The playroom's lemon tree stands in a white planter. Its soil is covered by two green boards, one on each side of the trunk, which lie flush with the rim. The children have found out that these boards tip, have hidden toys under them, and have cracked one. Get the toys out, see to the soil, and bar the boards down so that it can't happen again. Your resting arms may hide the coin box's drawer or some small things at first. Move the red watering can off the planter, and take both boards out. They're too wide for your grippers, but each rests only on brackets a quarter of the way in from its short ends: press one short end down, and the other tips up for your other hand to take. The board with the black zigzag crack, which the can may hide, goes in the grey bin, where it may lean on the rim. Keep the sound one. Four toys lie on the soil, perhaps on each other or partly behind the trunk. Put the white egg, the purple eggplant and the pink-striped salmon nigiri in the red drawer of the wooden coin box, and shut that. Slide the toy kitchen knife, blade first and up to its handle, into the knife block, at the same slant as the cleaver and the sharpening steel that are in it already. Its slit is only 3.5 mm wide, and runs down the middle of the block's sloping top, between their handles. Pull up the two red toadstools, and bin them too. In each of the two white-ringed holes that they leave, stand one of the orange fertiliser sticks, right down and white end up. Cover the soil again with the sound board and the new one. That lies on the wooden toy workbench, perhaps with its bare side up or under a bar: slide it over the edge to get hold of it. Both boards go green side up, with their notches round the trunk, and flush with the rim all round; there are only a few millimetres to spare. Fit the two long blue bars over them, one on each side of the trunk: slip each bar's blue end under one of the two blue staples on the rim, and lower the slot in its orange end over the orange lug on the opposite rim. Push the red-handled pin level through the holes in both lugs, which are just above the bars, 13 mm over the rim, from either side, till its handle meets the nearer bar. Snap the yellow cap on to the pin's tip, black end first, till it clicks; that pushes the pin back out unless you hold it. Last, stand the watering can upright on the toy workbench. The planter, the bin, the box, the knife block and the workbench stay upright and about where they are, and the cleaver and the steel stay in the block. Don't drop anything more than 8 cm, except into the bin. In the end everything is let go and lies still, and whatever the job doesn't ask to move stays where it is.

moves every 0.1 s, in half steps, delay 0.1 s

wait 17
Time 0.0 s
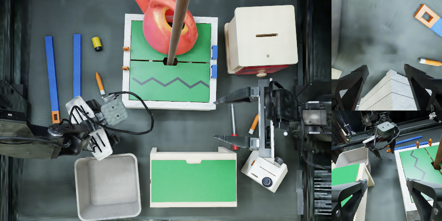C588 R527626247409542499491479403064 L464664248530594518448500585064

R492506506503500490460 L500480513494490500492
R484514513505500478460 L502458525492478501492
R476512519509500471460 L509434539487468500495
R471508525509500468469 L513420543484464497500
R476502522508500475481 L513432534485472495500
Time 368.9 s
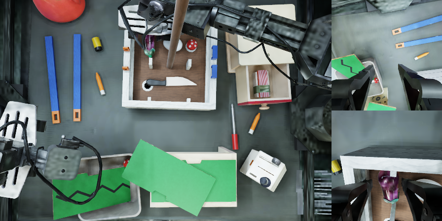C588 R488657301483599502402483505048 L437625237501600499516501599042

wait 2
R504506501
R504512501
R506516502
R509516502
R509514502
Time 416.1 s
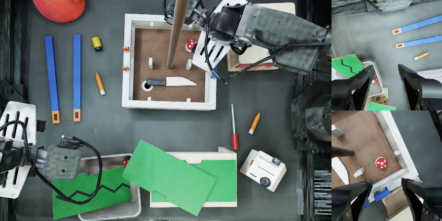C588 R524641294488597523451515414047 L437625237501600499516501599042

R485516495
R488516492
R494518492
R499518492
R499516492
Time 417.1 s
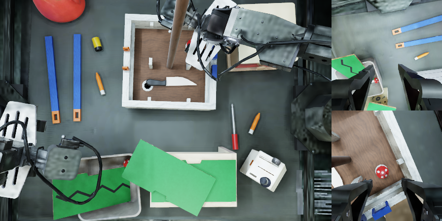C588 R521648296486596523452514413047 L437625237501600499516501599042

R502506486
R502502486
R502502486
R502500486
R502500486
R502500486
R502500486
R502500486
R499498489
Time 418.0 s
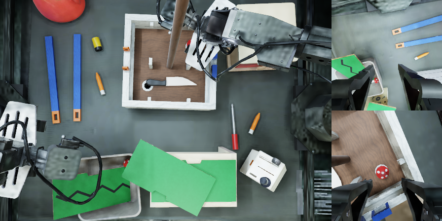C588 R521649296487596523452514413047 L437625237501600499516501599042

R498496490
R498494493
R497494495
R497494495
R497494495
R497494495
R497494495
R497494495
R498494496
R498496496
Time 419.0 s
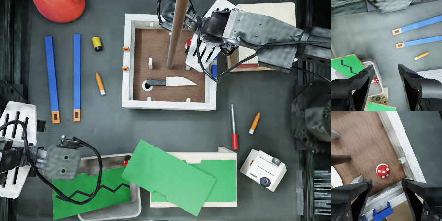C588 R521649296486596523452514413047 L437625237501600499516501599042

hold
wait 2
R496510502
R492518503
R492530506
R496538507
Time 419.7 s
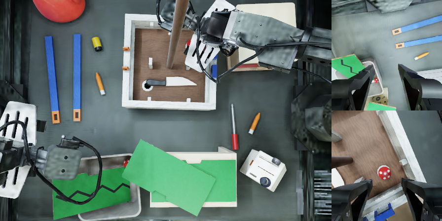C588 R520650296485596523452513413047 L437625237501600499516501599042

R499540507
R501536508
R502532510
R502532510
R503528508
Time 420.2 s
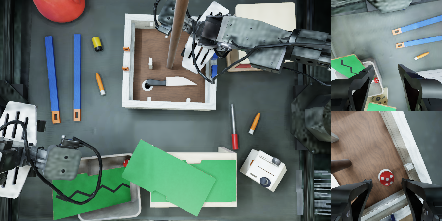C588 R518655296484596523453513413047 L437625237501600499516501599042

R505526507
R505526507
R505526507
R505526507
R506528505
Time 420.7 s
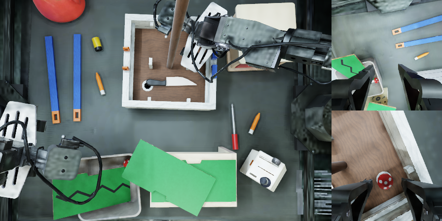C588 R518658297484596523453513413047 L437625237501600499516501599042

R506524505
R506518502
R506516500
R504514501
R506514500
R506514502
R506514500
R506514500
R506514500
R506514500
R506514500
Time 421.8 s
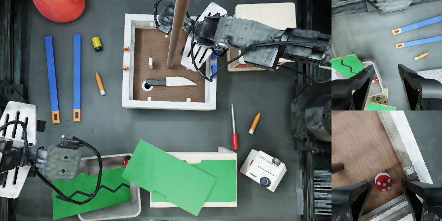C588 R519659298484596523452513413047 L437625237501600499516501599042

R504512501
R503508500
R500504500
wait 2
R498502499498500499495
R498502499498500499495
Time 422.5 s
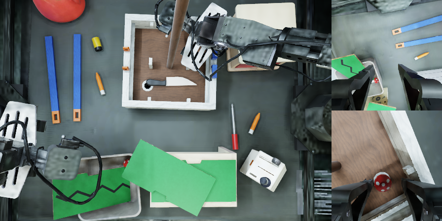C588 R519661298486596523452513413046 L437625237501600499516501599042

R500500500500500500490
R499500502500500500490
R499500502500500500490
R499498502500500500490
R499498502501500498490
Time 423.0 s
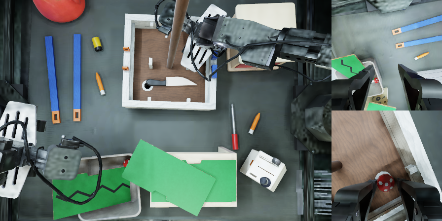C588 R519661297486597521452512413031 L437625237501600499516501599042

R500498506503500500490
R500498506503500500490
R500496506502500501495
R500496506500498500495
R500496506500498500495
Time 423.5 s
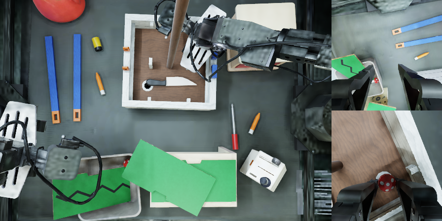C588 R519661297486597522452513413028 L437625237501600499516501599042

R502498504500500500505
R499496504
R499498504
R499496504
R500498503
R499496504
R499496504
R499496504
R500498503
R499496504
R500498503
R499498504
R500492503500500500490 L500486518500490500500
R500488503 L504474535500482500500
R499470504 L509474560498470499500
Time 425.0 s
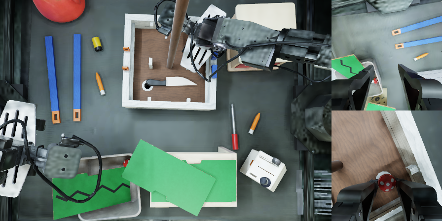C588 R519661297486597522452512413028 L437625239500600499514501599042

R496450505 L510484574500462497500
R498436506 L508504570500464497500
R496426507 L506520561500470497500
R498418509505500504490 L504518535500482497500
R498414511503500505490 L500510516500492500500
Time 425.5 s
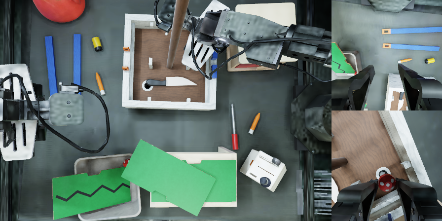C588 R520654297488597521452513413028 L439624253502600499490501599042

R503406515503498505490 L498506506
R508400518503498505490 L497504500
R516398521503500505490 L497504500
R534406513501498508490 L497504500
R550418506498496509490 L496504502
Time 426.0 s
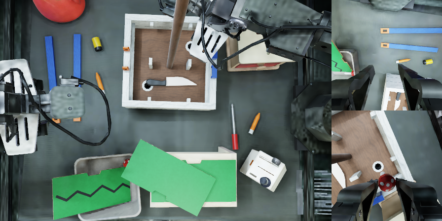C588 R523638298488597520453512413028 L439625254502600499488501599042

R561426502495496509490 L497504500
R546456502496498505490 L497504503
R549468492496496505490 L497504500
R561470481495492506490 L499504502
R573464476495490509490 L499504502
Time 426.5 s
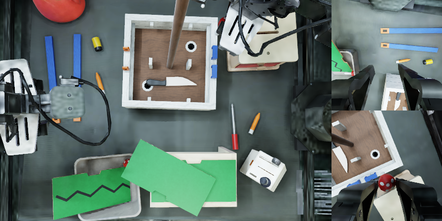C588 R533626297483597516456507410028 L439625254502600499488501599042

R554474486496496507490 L499504502
R540480469495494509490 L499504502
R533484446494488510490 L497504500
R533480434492486512490
R507486427494488510490
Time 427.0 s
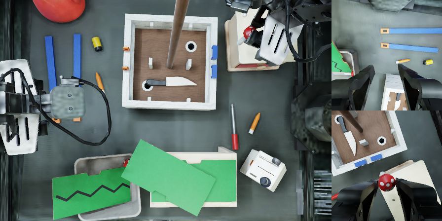C588 R544621289476596510462500408028 L439625254502600499488501599042

R481492423493488508490
R464498419495488506490
R473500445496492505490
R473500445497492503490
R469500441496494505490
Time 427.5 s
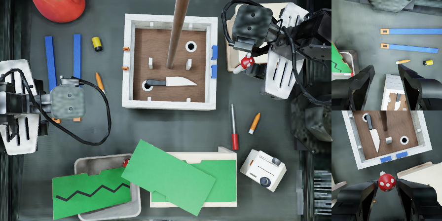C588 R541620274471595504469495405028 L439625254502600499488501599042

R462500425496492505490
R472500447497494503490
R475504447497494503490
R474502441497494503490
R470500424495492503490
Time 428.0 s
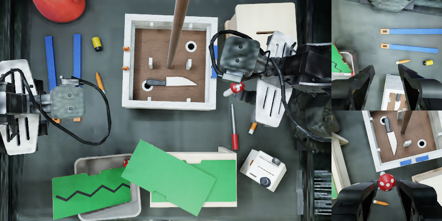C588 R535620261468595500473491404028 L439625254502600499488501599042

R477500444496492502490
R480498443497494503490
R479496435496494505490
R478494418495492506490
R480494441496494505490
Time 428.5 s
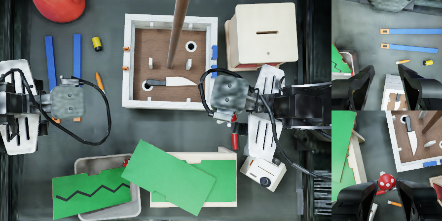C588 R532620246467594495477487404028 L439625254502600499488501599042

R481494442496494505490
R479492435496494505490
R478488418493490505490
R481488439496492505490
R469486444496494505490
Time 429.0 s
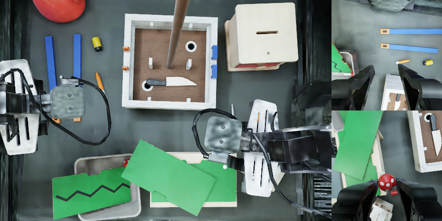C588 R530620231466593489482482403028 L439625254502600499488501599042

R456484441495494503490
R446482430493492505490
R459484449496494505490
R450484460496494505490
R435484462496494505490
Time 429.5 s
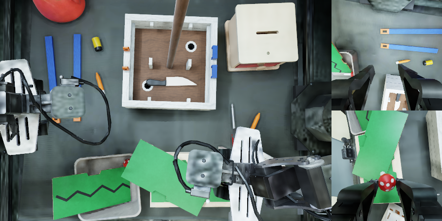C588 R523619220466593485486479403028 L439625254502600499488501599042

R422482459493494505490
R442486469495494503490
R440488475496494505490
R427490477496494505490
R416490475496494505490
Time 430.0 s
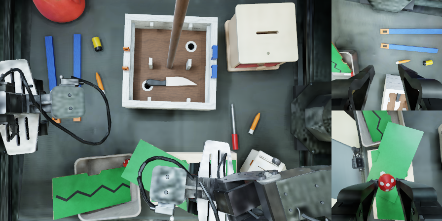C588 R510618213466592480488475404028 L439625254502600499488501599042

R436490485
R437494488498496506490
R427498487498496506490
R414502487496496505490
R437494494496496505490
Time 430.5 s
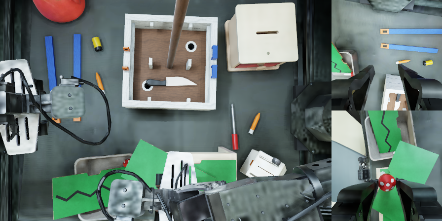C588 R496620208466591477492473404028 L439625254502600499488501599042

R439498495496496505490
R429504494496496507490
R418510491496496507490
R417514492493494508490
R418516491493494508490
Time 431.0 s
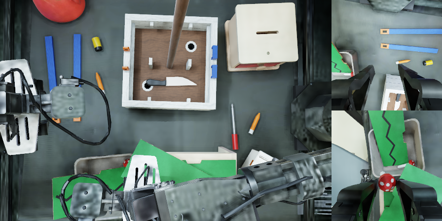C588 R481625205467591473495470405028 L439625254502600499488501599042

R439506498496496507490
R446506498496496507490
R444506497496496507490
R446510501496496507490
R453508502496496507490
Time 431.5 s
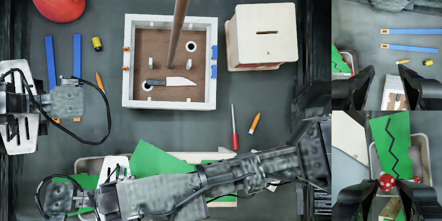C588 R469633203467589470498467406028 L439625254502600499488501599042

R461502503496496507490
R465498501498496509490
R470494504498498509490
R475490505498498509490
R478486505498498509490
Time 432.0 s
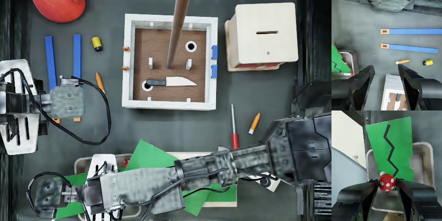C588 R463639202467589467500466406028 L439625254502600499488501599042

R478488507498498509490
R478484507498498509490
R481482507499500507490
R482480506499500507490
R484480507499498507490
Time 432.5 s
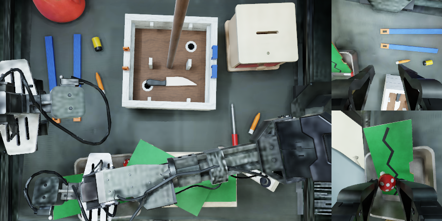C588 R460641202467588466502465406028 L439625254502600499488501599042

R484480507499500507490
R485480505499500507490
R486478507499500507490
R491474508499500507490
R491472508499500507490
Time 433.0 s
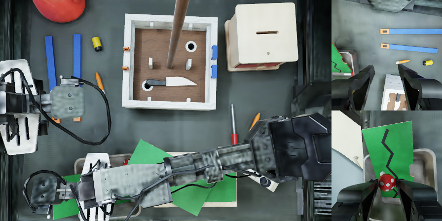C588 R459643202467588466502465406028 L439625254502600499488501599042

R491472508499500507490
R492474509499500507490
R492474509499500507490
R492474509499500507490
R493474508499498507490
R495474506499498507490
R493474508
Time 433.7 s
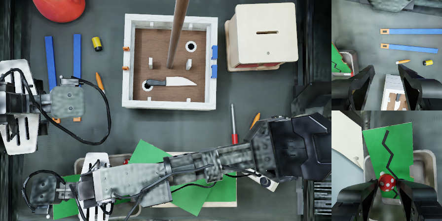C588 R459643202466588466503464407028 L439625254502600499488501599042

R495474509
R495474509
R495474509
R495472509
R495470509
R495472506499500504514 L502498501500500500488
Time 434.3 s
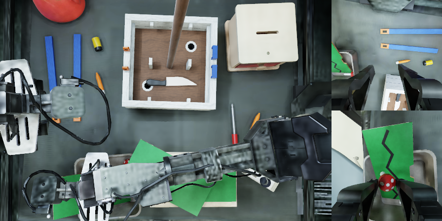C588 R459643202467588466503464407028 L439625254502600499488501599042

R495470506500500506513 L499498502500500500488
R493470508499500507509 L502498501500500500493
R492470509499502507500
R495442512498504506500
R501412514496508505500
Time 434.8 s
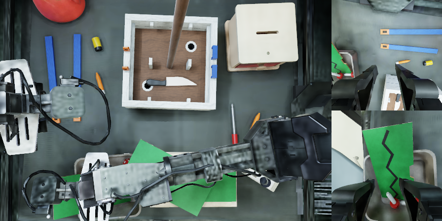C588 R459643202467588466503464407039 L438625254501600499488501599031

R513396527493520502500 L525502511501502493500
R525390535490528502500 L550506522503506487500
R524402536492526503500 L550506519503504484500
R524414536492524503500 L560504522504506483500
R527422533492526501500 L570506529505508478500
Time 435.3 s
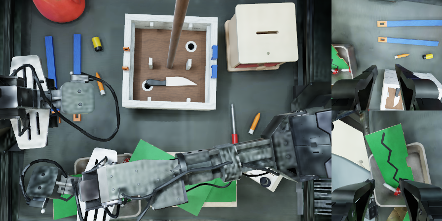C588 R463631206466588466487460409039 L445627256507600501490500600031

R528416535492526501500 L582508533505508475500
R531416537492526501500 L585508533505508475500
R533418539492528501500 L585510533505506478500
R533418539492528501500 L585508530505506478500
R536420538490528499500 L586512529505506478500
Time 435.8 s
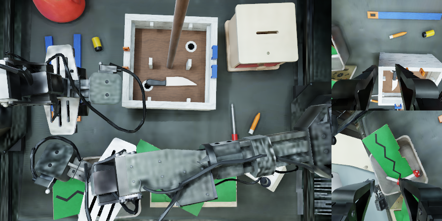C588 R469620212464587468466455417039 L461630263522598503496497600031

R537420540490530499500 L586514526504506480500
R534426537492526501500 L574512521503504484500
R538424538490528499500 L568512519503504487500
R543418542490534497500 L569514517502502489500
R533428536493526499500 L552506513501502490500
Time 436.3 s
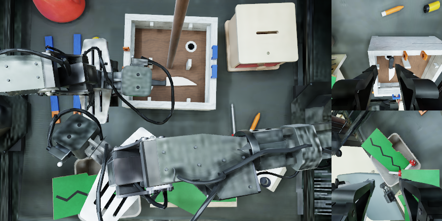C588 R476608218461587469446452431039 L476636268531595505499495600031

R535430536493526499500 L546506511499502492500
R541428538490530497500 L551506512502502491500
R532438533493524499500 L540500508502502491500
R532442533494522500500 L534500506501500493500
R534442531493524499500 L534502506501502493500
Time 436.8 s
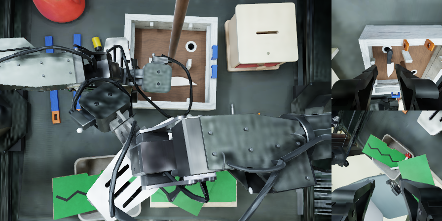C588 R482598225460587471431450447039 L485640270534594505500495600031

R534440531493524499500 L534506506501502493500
R532442533496522499500 L532506509501500493500
R528448529497518500500 L526506507500500494500
R523448525496516502500 L522502505501500493500
R519450524496514505500 L520500504501500493500
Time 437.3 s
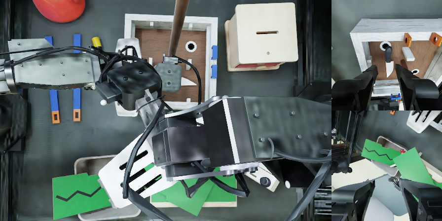C588 R488591229460588473421453462039 L490644271535594505500494600031

R517452520498512506500 L517502502
R514454517498510506500 L514502502
R513458516499508504500 L511502502
R511460515500508506500 L510502501
R511464515500508506500 L509504502
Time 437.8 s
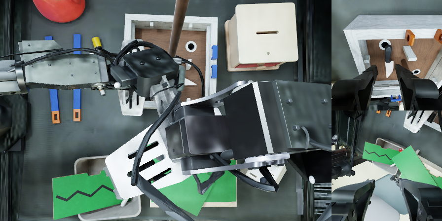C588 R491587232460588474417453469039 L492646271536593506500494600031

R510466513499506507500 L507506501
R508466512499504507500 L507506501
R508468512500504506500 L504504501
R507468511500504506500
R507470511500504506500
